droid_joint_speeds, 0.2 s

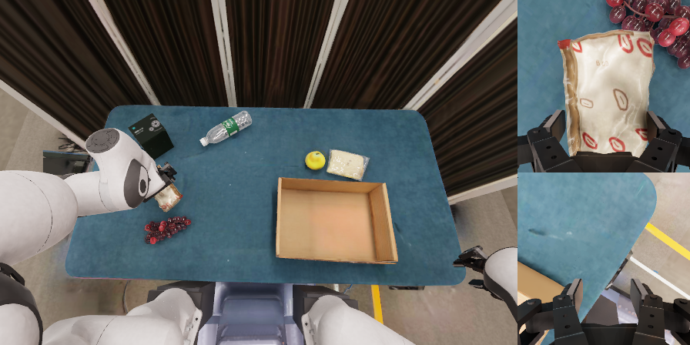R joints -28 -33 -38 -160 -26 130 -33, 156 -561 206, 0 0 -100, -83 -55 0, 46. L joints 2 -1 10 -157 0 155 103, 388 326 100, 0 0 -100, -68 73 0, 75. Camera 162 -10 865, 36 1 -93, 4 -100 1

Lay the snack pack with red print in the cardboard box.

[0.00, 0.00, 0.00, 0.00, 0.00, 0.00, 0.00, 0.46, 0.00, -0.01, 0.00, 0.00, 0.00, 0.00, 0.00, 0.12]
